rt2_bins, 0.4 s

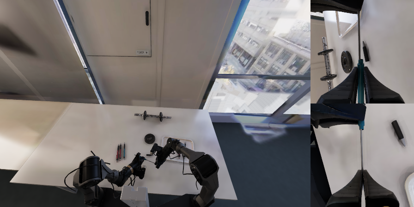R 196 -42 69, -26 41 -87, 87 -29 -39, 2. L 219 59 64, 71 -44 -55, -53 18 -83, 9. Camera -100 -42 952, 71 4 -71, 6 -100 1

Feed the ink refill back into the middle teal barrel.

0 129 128 127 128 128 127 255 128 126 128 128 128 128 255
